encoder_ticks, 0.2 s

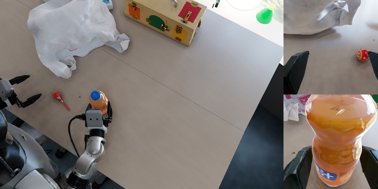R joints 1 -7 11 -28 -1 26 31, 276 -28 69, 73 64 -24, 66 -75 1, 58. L joints 47 13 17 -34 -21 -6 -30, 166 203 63, 95 -20 -25, -21 -98 0, 82. Camera 188 -305 971, 22 20 -95, 66 -75 0
2062,1967,2170,1727,2034,2345,2401,58,2585,2198,2243,1666,1810,1980,1704,82

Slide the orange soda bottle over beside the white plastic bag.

2073,1968,2170,1733,2040,2317,2404,82,2531,2225,2152,1619,1878,2036,1702,82
